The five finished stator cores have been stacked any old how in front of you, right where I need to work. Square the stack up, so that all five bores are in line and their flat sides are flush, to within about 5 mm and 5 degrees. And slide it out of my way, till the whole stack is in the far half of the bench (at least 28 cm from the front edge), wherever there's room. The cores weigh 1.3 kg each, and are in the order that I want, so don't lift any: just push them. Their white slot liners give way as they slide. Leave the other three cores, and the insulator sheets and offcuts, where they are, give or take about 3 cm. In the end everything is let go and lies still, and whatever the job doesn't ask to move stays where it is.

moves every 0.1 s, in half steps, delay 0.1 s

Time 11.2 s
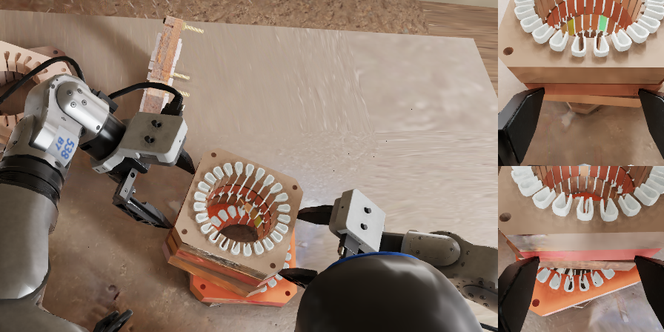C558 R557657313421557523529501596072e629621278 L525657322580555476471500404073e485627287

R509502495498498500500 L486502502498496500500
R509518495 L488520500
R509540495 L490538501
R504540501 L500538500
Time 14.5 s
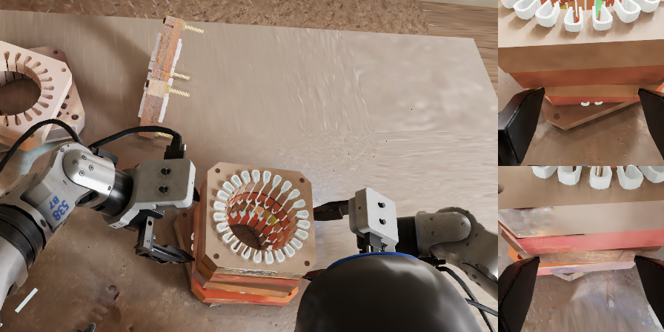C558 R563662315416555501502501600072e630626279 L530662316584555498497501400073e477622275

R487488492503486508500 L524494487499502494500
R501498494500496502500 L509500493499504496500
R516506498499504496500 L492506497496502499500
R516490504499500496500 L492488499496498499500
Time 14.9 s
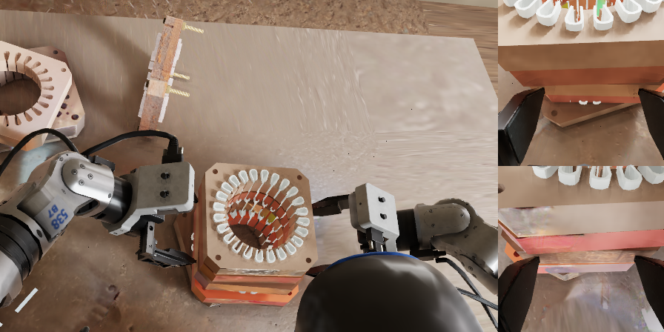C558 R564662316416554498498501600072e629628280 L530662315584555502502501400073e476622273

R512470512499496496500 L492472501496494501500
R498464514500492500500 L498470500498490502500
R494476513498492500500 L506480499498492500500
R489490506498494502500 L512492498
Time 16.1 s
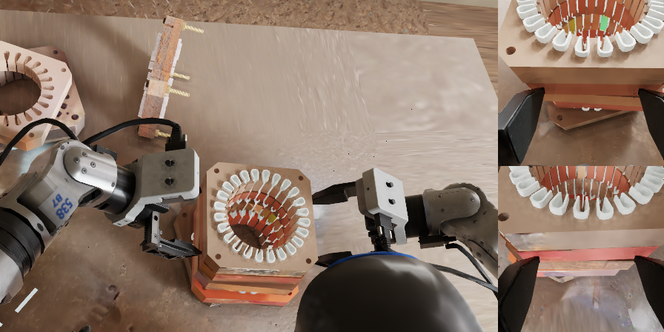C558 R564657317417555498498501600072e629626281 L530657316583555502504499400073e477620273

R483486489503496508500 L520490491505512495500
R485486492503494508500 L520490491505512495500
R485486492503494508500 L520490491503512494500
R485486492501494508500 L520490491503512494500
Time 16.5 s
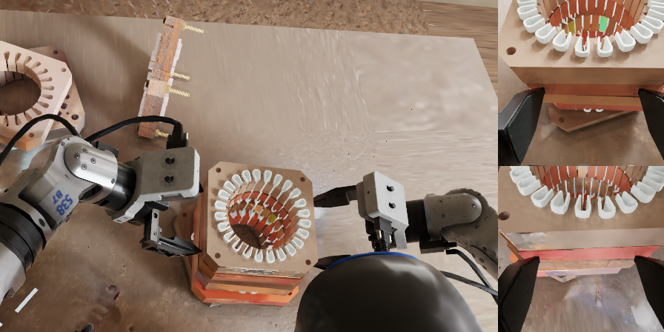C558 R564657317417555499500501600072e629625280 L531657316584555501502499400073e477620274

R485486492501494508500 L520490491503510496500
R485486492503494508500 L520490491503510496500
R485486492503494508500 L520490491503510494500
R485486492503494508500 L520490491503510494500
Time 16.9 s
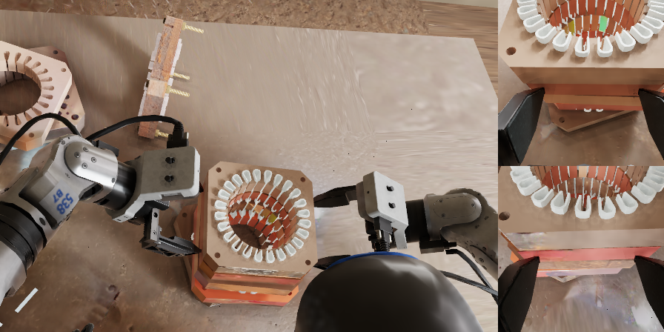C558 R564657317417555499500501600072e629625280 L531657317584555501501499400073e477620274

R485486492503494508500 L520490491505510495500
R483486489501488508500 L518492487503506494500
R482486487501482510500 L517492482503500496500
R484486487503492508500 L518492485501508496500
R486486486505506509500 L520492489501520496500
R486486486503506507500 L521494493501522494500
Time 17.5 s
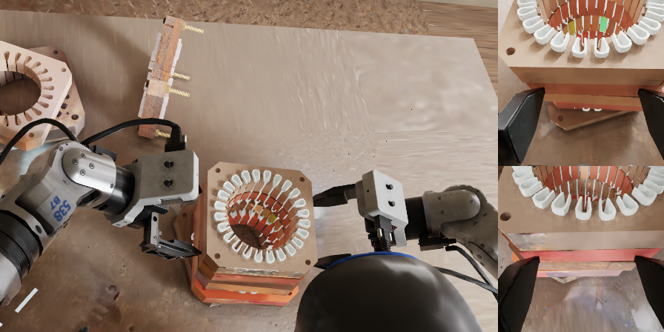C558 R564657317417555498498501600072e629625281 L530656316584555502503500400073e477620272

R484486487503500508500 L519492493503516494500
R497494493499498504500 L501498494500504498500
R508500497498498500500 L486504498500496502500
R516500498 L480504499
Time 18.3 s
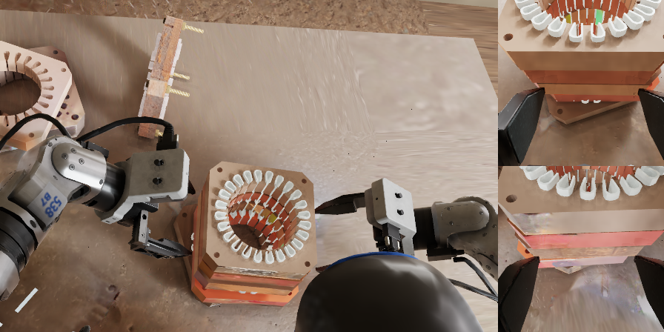C558 R567660315416555499501503600072e630623278 L528659315584554500500499400073e476621273

R502560488502494498500 L501560482
R493536493 L510532487
R483516493 L520514491
R479506493 L524506491
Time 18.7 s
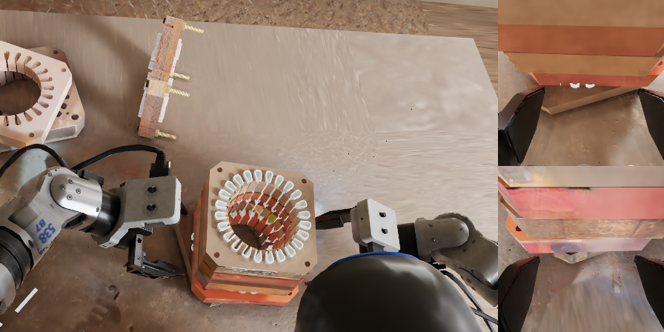C558 R566668314416554498499501600072e630629278 L529667313584554502502500400073e476624272

R481500489500498500500 L520504491498504500500
R485496490499496504500 L517502492500506498500
R483492489501494506500 L520498491501508496500
R479490495501482508500 L514496488503496496500
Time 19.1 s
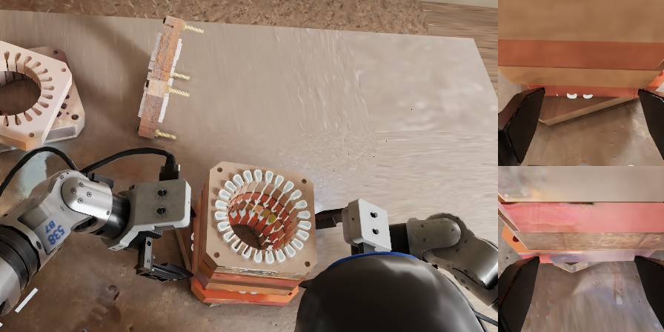C558 R564668314416555498499501600072e629630279 L531667313584554501502500400073e476624272

R474490498503472508500 L510496487503486496500
R472488500502468510500 L512496486501482496500
R500500500500500500500 L500500500500500500500
R500500500500500500500 L500500500500500500500
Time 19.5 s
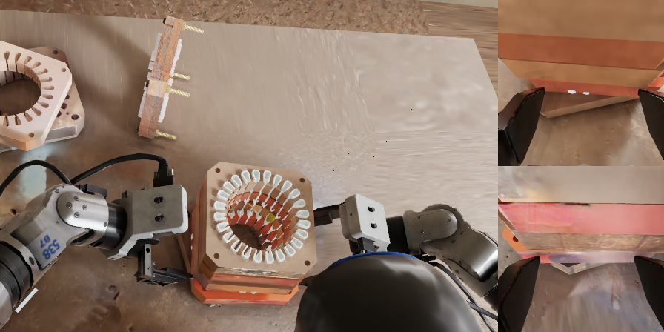C558 R563668315417555492492502600072e629632281 L530667312583555510511501401073e475623269

R505496481
R501494490 L505498497
R499494494e503494496 L507500497
R494494497 L507500497
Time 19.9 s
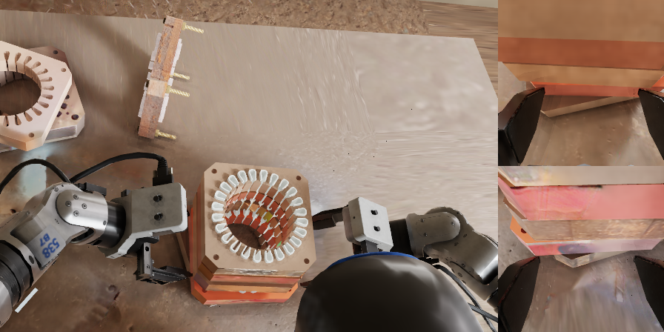C558 R565669314417555493493503600072e629632280 L529667313583555510511501401073e475623269

R497496495 L507500497
R497500495 L507500497
R497500495 L507500497
R499500496 L507500497
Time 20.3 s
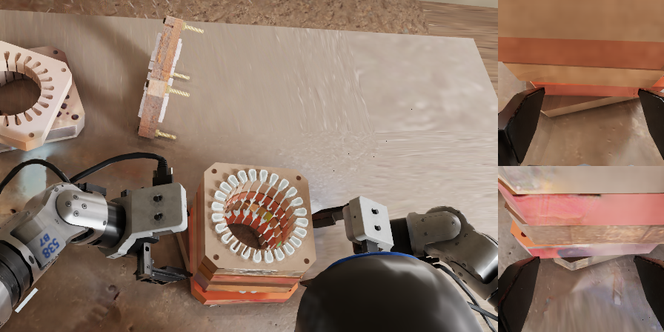C558 R564668314416554493493502600072e629632280 L529667313583555510511501401073e475623269

L507500497
L507500497
L507500497
L507500497
R498500502502498498500 L505504491498504500500
R493500503504496499500 L504510484494508499500
R490498502504496501500 L511508483494508497500
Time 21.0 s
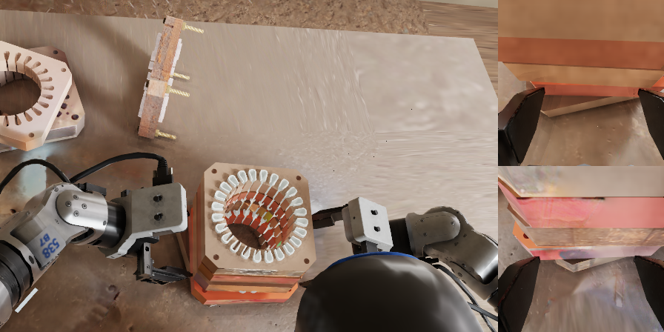C558 R564668314416554493492501600072e629632280 L529667313583555510511501401073e475623269

R488500498 L516504486497508495500
R488496496502496502500 L520498487499508496500
R485492492501494506500 L524494485501510494500
R480490497503484508500 L523494483501500494500
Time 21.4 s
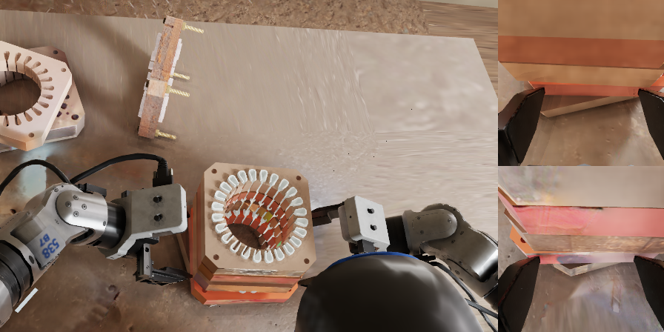C558 R563668314417555492491500600072e628632281 L529667312583555509510501401073e475623269

R476488500502476510500 L521494481501492492500
R473488502502470510500 L521494481499488492500
R474486496502476510500 L521494483499494492500
R474488496502474510500 L522494485499492494500
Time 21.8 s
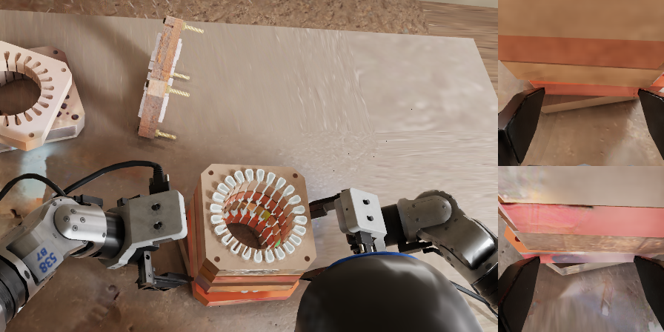C558 R562668316418555486483500599072e626635284 L529667311582555517518502402073e474622266

R474488496502472510500 L523494483499488492500
R472488498502470510500 L521494483499488492500
R475488490502476510500 L522492485499494492500
R476488486502484510500 L524492487499502492500
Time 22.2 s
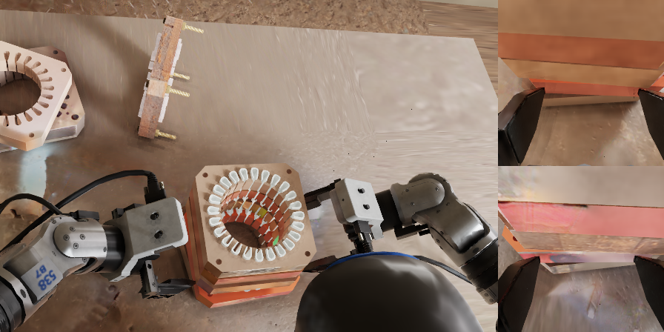C558 R561668318419555478474500597072e624637288 L529667310580555525528502404073e473622262

R478488483502486510500 L524492489501506492500
R476486482502488510500 L524492489501508492500
R478486483501488510500 L524492489501508492500
R478486483501488510500 L524492491501508492500
R476486482501488510500 L524492489501508492500
R476486482501488510500 L524492489501508492500
R493494491499494506500 L512500488497508495500
R508500497498500500500 L500508486494508499500
R508498497 L496516487494502499500
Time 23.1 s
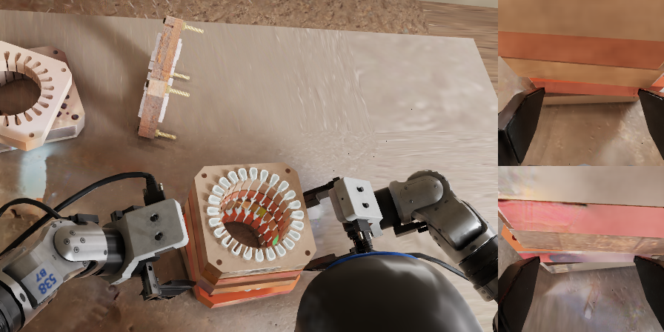C558 R561668318419555478473500596072e623637289 L529667310580555526529502404073e473622262

R508498499 L491526493496496499500
R506500501500502500500 L494536497496490499500
R506500501500506500500 L498542502498488502500
R504498503 L504532503498492502500
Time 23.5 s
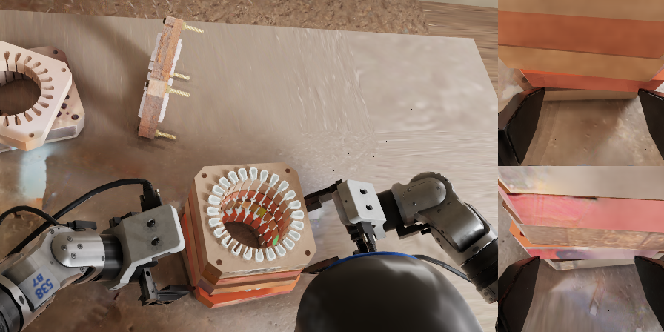C558 R563668317420555476473501596072e624637288 L529671310580554526531500405073e473623262

R500494502 L506522499
R499494504 L514506498500502498500
R501496504 L523496495503506494500
R509496505 L537486497505510491500
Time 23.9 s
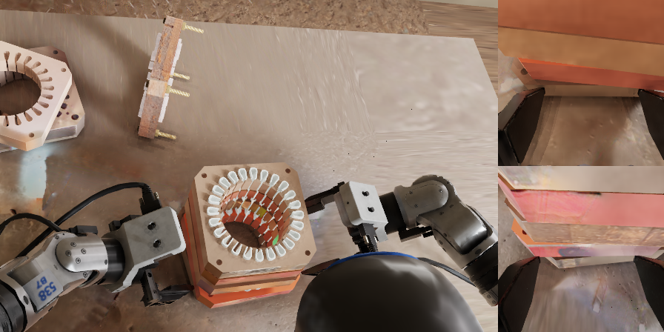C558 R563668317419555477474501596072e624637287 L529673310579554529534500406073e473624264

R515498506502504500500 L553478500506516487500
R525498508502506500500 L562478505506518487500
R500500500500500500500 L500500500500500500500
R500500500500500500500 L500500500500500500500
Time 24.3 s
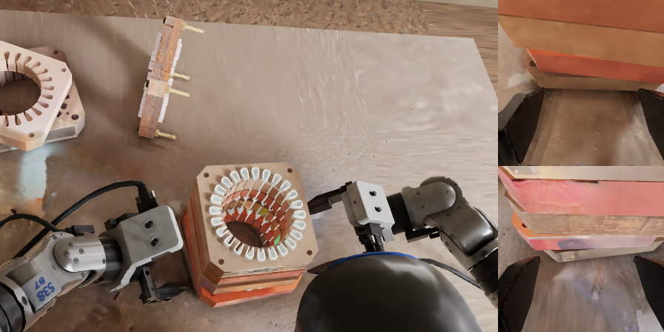C558 R566668318419555480476501597072e625636286 L528674311578555530536501407073e473624264

R496502497 L490500502
R504504499 L490498501
L501502496
L501502496
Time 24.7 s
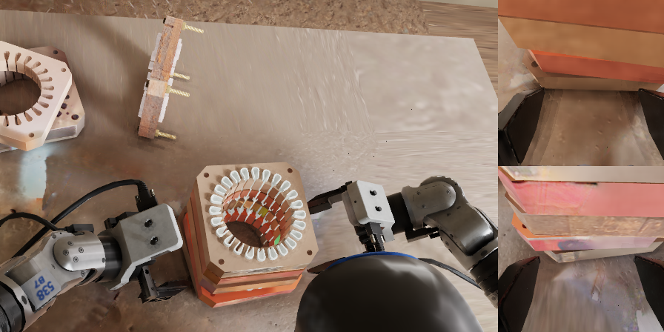C558 R565668318419555479476501597072e625636286 L528673312577555531537502407073e473623264

L501502496
R530502502500504500500 L503504494
R557502509500510500500 L505504493496502499500
R575498515500514500500 L505506493
R566492516502512502500 L505506493496504499500
R556494514502512502500 L505506493
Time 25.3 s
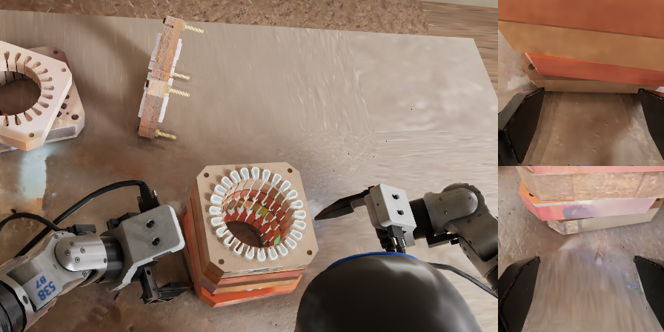C558 R575669319418556483482503598072e627634283 L529673311578555531536501407073e473624264

R545494513502510502500 L503506494
R537494512502508500500 L501506494
R533496509502506500500 L503506494
R529498506 L503508494
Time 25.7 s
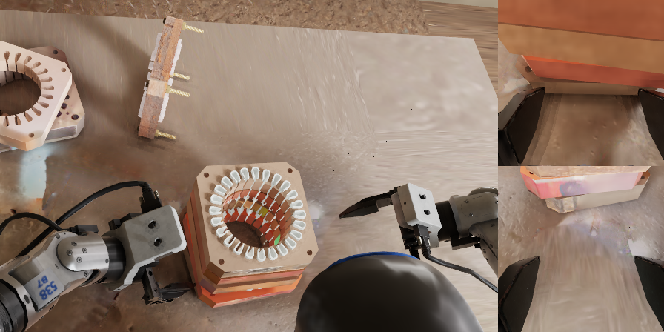C558 R582669320418555488487502599072e629633280 L529673311578554530535501406073e473624264

R523498505502506500500 L501508494496502501500
R521498507 L501508494
R521498505 L499506496
R519498507500504500500 L498506498
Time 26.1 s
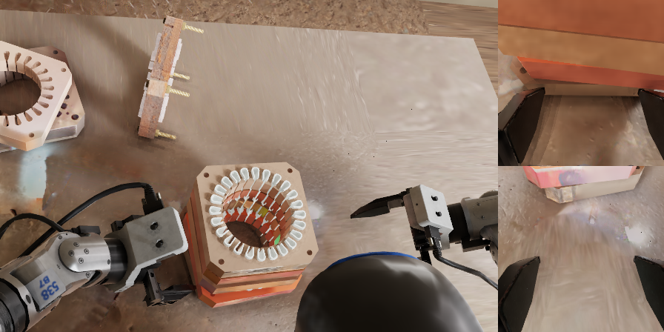C558 R586669321417555490489502599072e629632280 L530674311579555529534500406073e473624264

R518498505 L498506498
R512498504 L500504498
R508498503
R504500503
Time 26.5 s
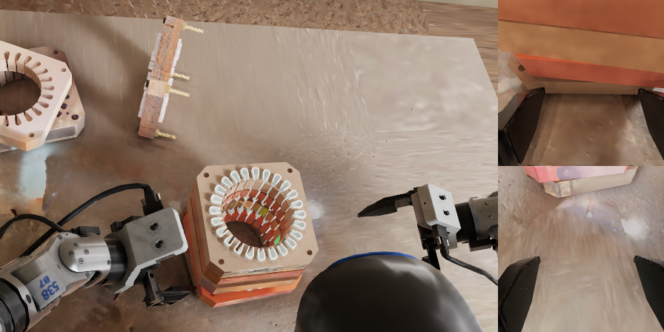C558 R588669321417556490490502599072e629632280 L530674310578555528534499406073e473624264

hold
Re500490500
Re500490500
hold
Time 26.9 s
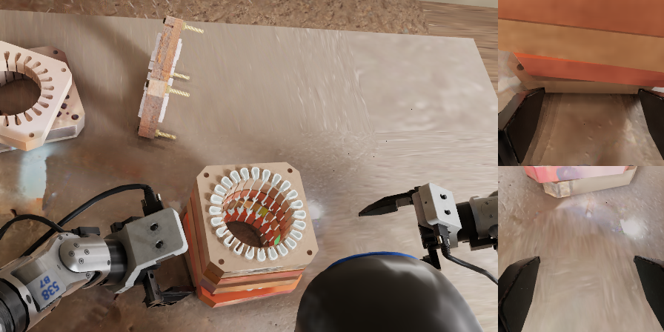C558 R588669321417555490489502599072e629632280 L530674310578555528534499406073e473624265

hold
hold
L510492499503504496500
L522484501505506493500
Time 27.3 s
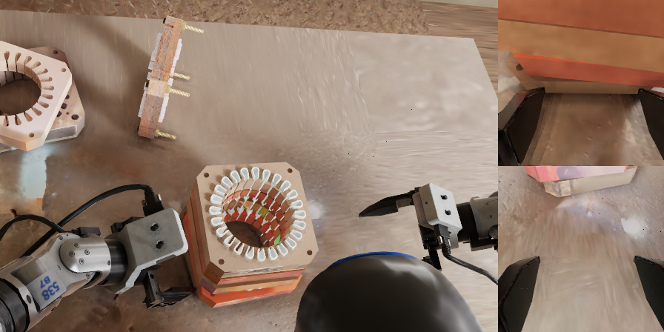C558 R589669321417555490490502599072e629632280 L530674310579555528534499406073e473624265

L532480505505508491500
L542476506508510489500
L546472507508512487500
L549468507510514485500
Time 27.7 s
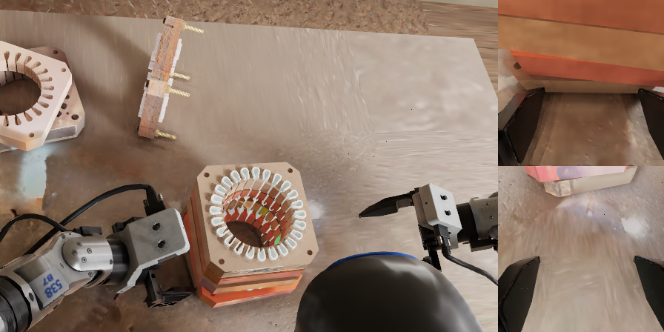C558 R589669321417555490490502599072e629632280 L530675310578556527534499406073e474624266

L551466508510514485500
L551466508510516485500
L553466508510516485500
L553466508510516485500e510504528
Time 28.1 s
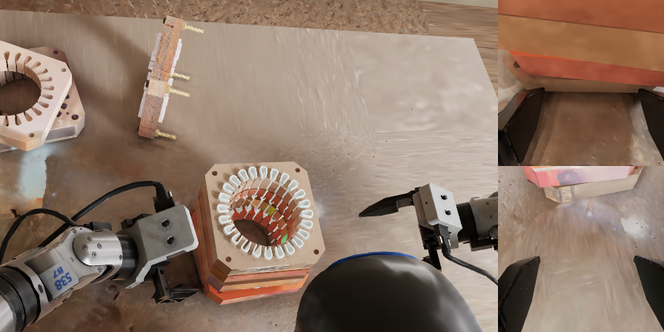C558 R589669321417555490490502599072e629632280 L533675312579556526532499405073e474625268

L565470514508518487500
L559464509508516485500
L557462509508516485500
L556462506508516485500
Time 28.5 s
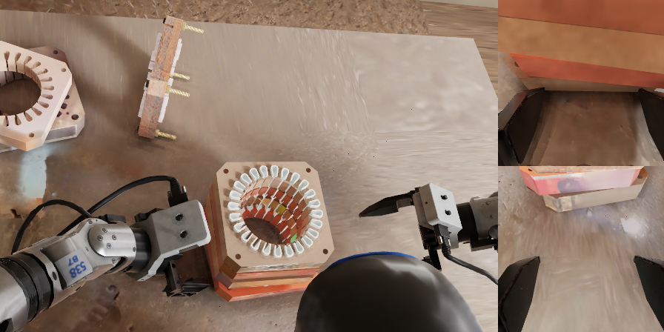C558 R589669321417555490490502599072e629631280 L536676314579556523529499404073e476626272

L556462506508518485500
L556464506510518485500e514506528
L568470508508520487500e522508542
L500500500500500500500
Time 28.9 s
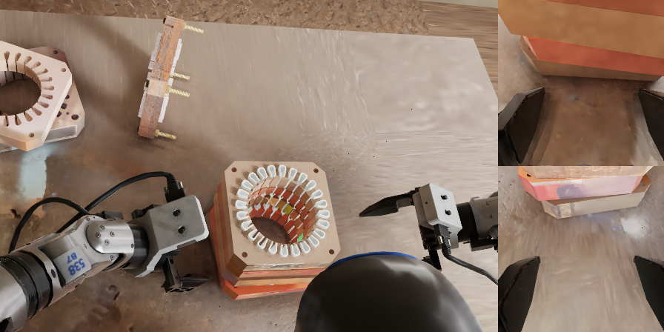C558 R589669321417555490490502599072e629631280 L537676314579556523529498404073e476626272

L500500500500500500500
L494500487
L493496495
L494496499
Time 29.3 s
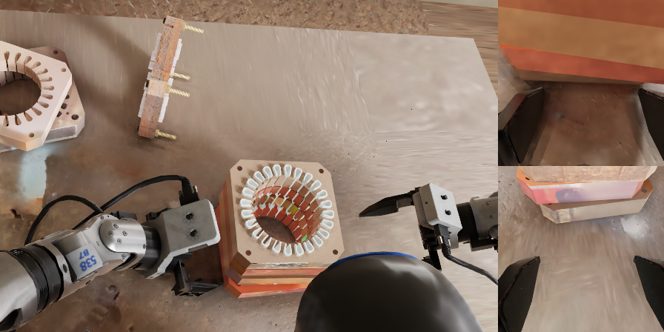C558 R589669321417555490490502599072e629631280 L539676313581556520526497403073e477626275

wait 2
L500496502
R482492497 L490490502504510499500
R462486496 L477482503506520499500
R440478493 L478458513508520499500
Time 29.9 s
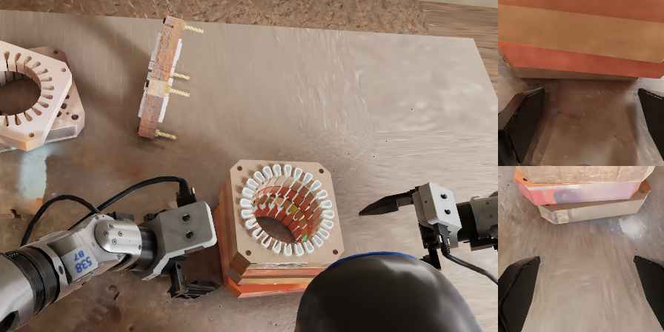C558 R588668322417556491491501600072e629631280 L538676312582555516522497402073e476626274

R432478492 L487438518506514499500
R451486491 L498446516504508499500
R459490490 L500456514498504498500
R464490495 L502458514498504498500
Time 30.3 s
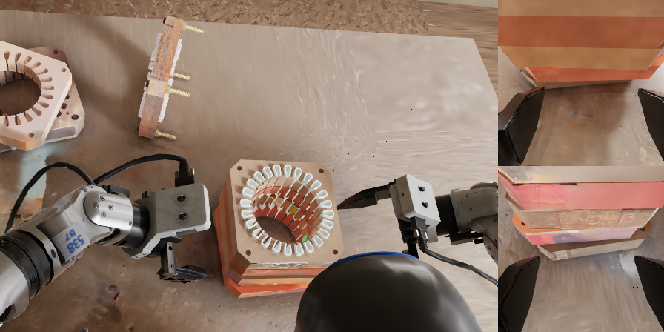C558 R578665321417556491490501600072e629628281 L536668314583555510512500401073e476623273

R462488494 L504454517
R477496495 L504470511
R485500494 L507484507
R486502496 L509492507
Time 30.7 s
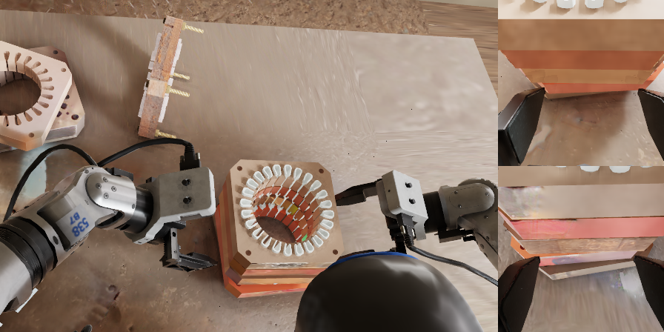C558 R573663321418556491490501600072e628628282 L536663316583555508511499401073e477621274

R484500496499496504500 L513490506502502498500
R483498493499496504500 L518488505
R485496494501494504500 L518484505505504497500
R487496494501494504500 L516484502505504495500
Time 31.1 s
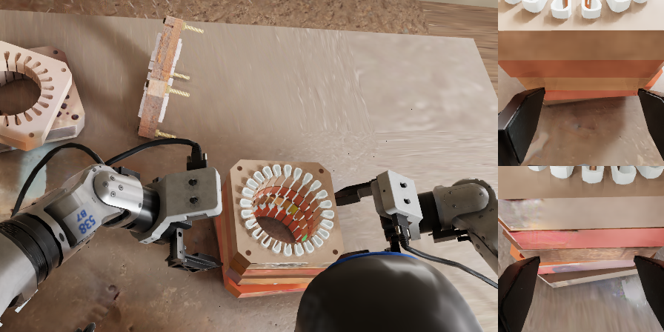C558 R572663320417555490490502599072e628629282 L538663315583555506509499400073e477621275

R488496498501488504500 L514482502507496493500
R488496500501484504500 L516480502507490493500
R488496502501480506500 L514482498505486493500
R486496500501478506500 L513486496503486494500
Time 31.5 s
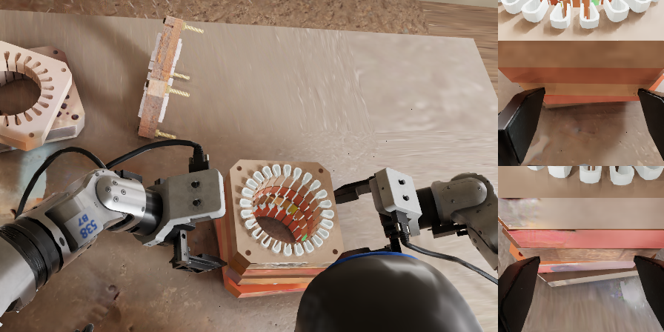C558 R572663321418555487485502599072e627630284 L538662315583554511513500401073e477621274

R484496498501484506500 L514486498503492494500
R485496494503488507500 L514486498
R485494492503492507500 L516486500503504494500
R485494492503492507500 L516486500503504494500
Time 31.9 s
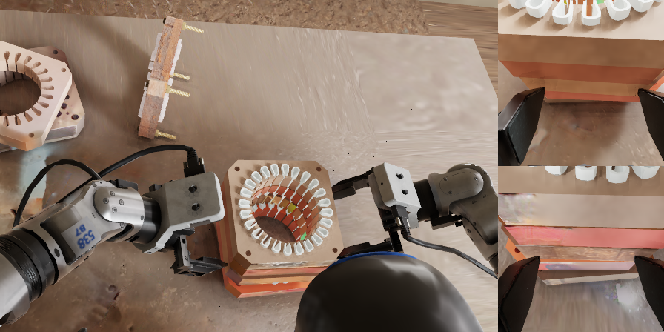C558 R571663322418555483481502598072e626632286 L538662315582554516519500402073e476621272

R485494492501492506500 L516486500503504494500
R485494492501492504500 L516486500503504494500
R485494492501494504500 L516484500503504494500
R485494492501494506500 L516486500503504494500
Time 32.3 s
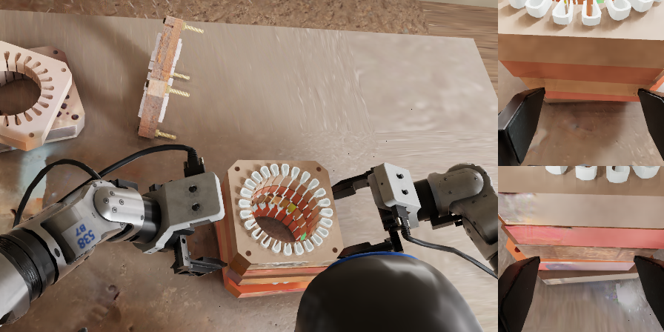C558 R571663322418555483480502598072e626632286 L538662315582554516519500402073e476621272

R485494492501494506500 L516486500503504494500
R485494492501492506500 L516484500505504495500
R485494492501492506500 L516484500505504495500
R487494494501488506500 L521484497505500495500
R488494496501484506500 L525482496505496493500
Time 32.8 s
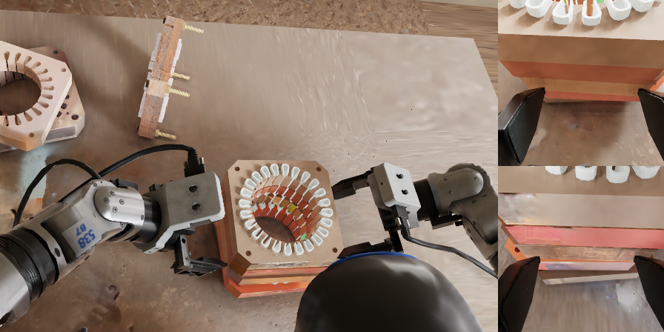C558 R571663322418555482480502598072e626632286 L538662315582555516519500402073e476621272

R486496496503484507500 L525482496503496492500
R486496496503488507500 L527482498503502492500
R500500498502496502500 L508490499501502496500
R514502502499504496500 L487500504500500502500
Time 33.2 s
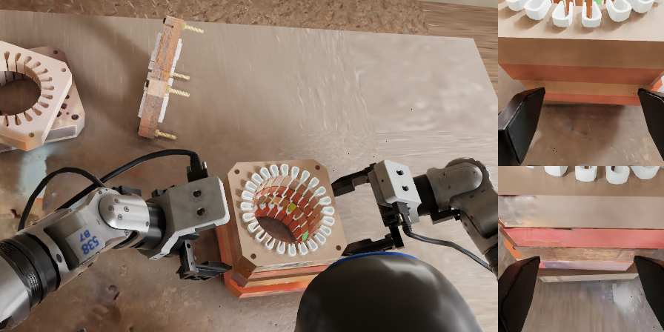C558 R571663323418554480477501597072e625633287 L539662314582554518522499402073e476621271

R513520496499506496500 L484516502500502502500
R510536489498510498500 L484536500502504502500
R496534483500506502500 L494534497502506500500
R489522480504504501500 L505522497502506500500
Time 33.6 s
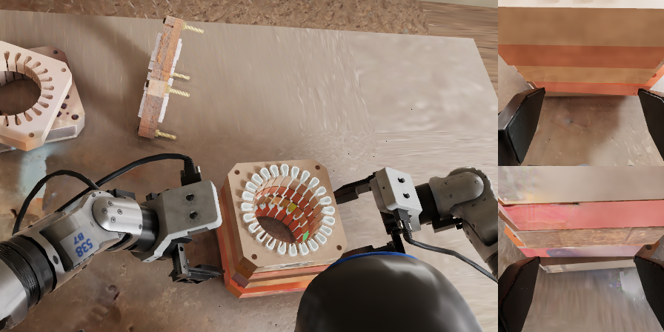C558 R574667321418555482481503598072e626633286 L537666313582555516520499402073e476622271

R484508485504500501500 L510504499502504498500
R483502489502496502500 L512498502503504496500
R483498493501496504500 L512492502505504497500
R485498494501496504500 L514490502505504497500
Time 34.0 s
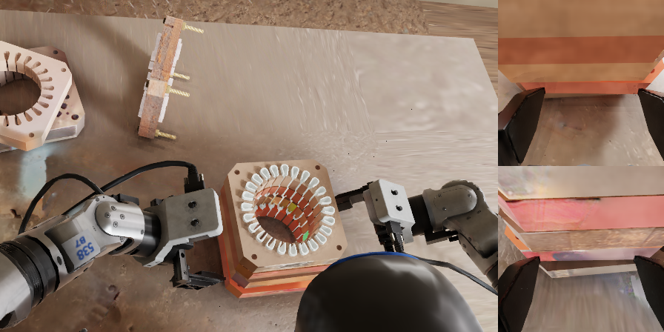C558 R572668320418555484482502598072e627633284 L539667312583554513516499401073e476623273

R492498497502494502500 L516486502505500495500
R494500499500492502500 L519482505507500493500
R498500502500492502500 L524478504507500491500
R498500502502492502500 L522478503507498491500
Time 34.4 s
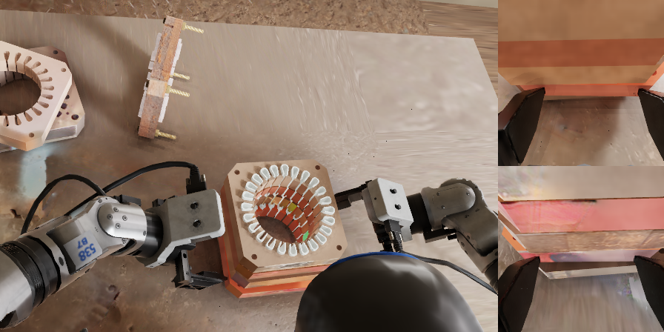C558 R572668320418555483481502598072e627634285 L539668313583554514517500402073e476623273

R500500502502492500500 L524478504507496491500
R500500502502492500500 L524478504505496491500
R500500502500492500500 L526478502505496491500
R494500499500488502500 L520482503503492492500
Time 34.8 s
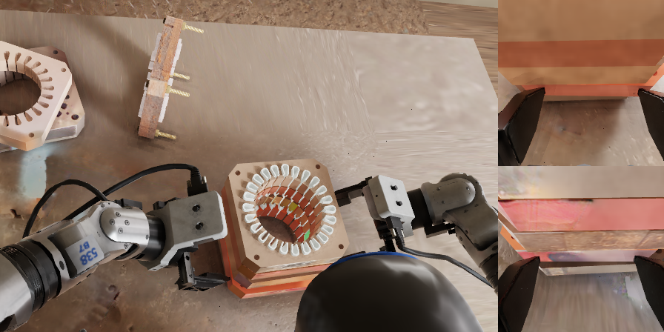C558 R572668321419555481478501598072e626635286 L540668312582554517520500402073e476623272

R490498497499482504500 L514488502503490496500
R489498494499484506500 L512488504503492496500
R487498494501488506500 L512488504505496497500
R487498494501492504500e497496508 L514486504505500495500
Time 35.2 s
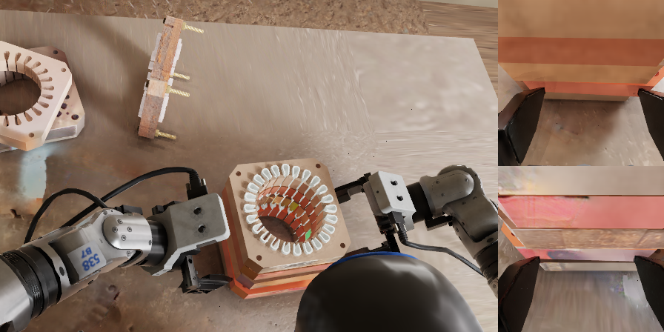C558 R573668322419554476473502596072e624636288 L540668312581555521526500403073e476623271

R487498492501494504500e497494506 L514486504505500495500
R485498492499494506500 L514486504505502495500
R485496492499494506500 L514486504505502495500
R485496492499494506500 L514486504505502495500
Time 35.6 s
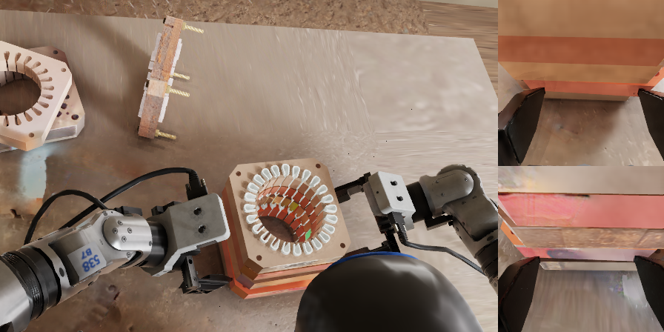C558 R573669322420555476472501596072e624635288 L540668312581555522526500404073e476623271

R485496492499494506500 L514486502505502495500
R485496492501494506500 L514486504505502495500
R485496492501494506500 L514486504505502495500
R485496492499494506500 L514486504505502495500
R493498493500502502500 L522482503505510491500
R501500496500510500500 L530476500506518489500
R499500496500504502500 L530476502508512489500
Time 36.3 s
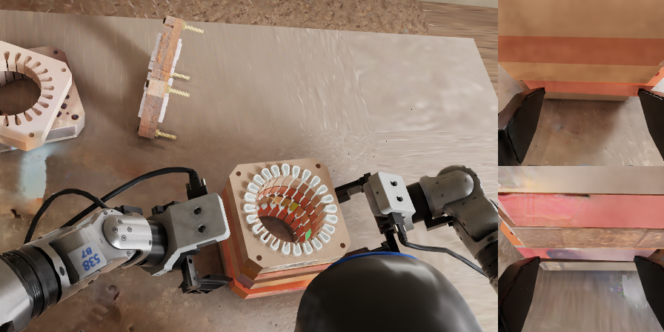C558 R573669321419555477474501596072e624635288 L540668312581555520525499403073e476623272

R498498500500494502500 L526476502507500491500
R490494501499486504500 L518482503507492493500
R488494498501484504500 L512486504505490495500
R486496496501488504500 L512486504503494494500
